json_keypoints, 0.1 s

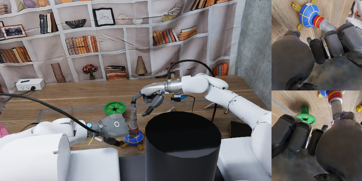R 517 -20 165, -27 43 -86, -79 -61 -5, 44, tips -35 -146 229, -32 -197 229, -7 -148 128, 12 -151 122, 32 -151 116. L 413 47 108, 40 -18 -90, 42 -83 36, 24, tips -40 151 230, -41 184 230, -12 147 136, 10 150 133, 29 151 125. Camera -204 71 813, 80 -8 -59, -10 -99 0
{"right": {"points": [550.1, -71.2, 268.7, 542.7, -0.1, 167.1, 491.7, -39.0, 163.9], "thumb": [-35.2, -145.9, 228.7], "index": [-31.9, -196.9, 229.1], "middle": [-6.5, -147.9, 127.6], "ring": [12.4, -150.9, 121.7], "little": [31.7, -150.8, 115.8]}, "left": {"points": [364.7, 69.2, 216.0, 422.5, 29.0, 116.4, 403.8, 65.8, 100.5], "thumb": [-40.1, 151.2, 229.8], "index": [-40.6, 183.9, 230.2], "middle": [-12.4, 146.9, 136.0], "ring": [10.2, 149.5, 132.7], "little": [28.7, 151.4, 125.1]}}

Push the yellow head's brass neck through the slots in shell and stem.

{"right": {"points": [550.0, -71.1, 268.8, 543.8, 0.7, 167.2, 490.7, -39.8, 163.8], "index": [-31.7, -196.3, 229.0]}, "left": {"points": [361.4, 98.9, 228.4, 418.5, 63.5, 126.5, 396.6, 99.3, 111.5]}}
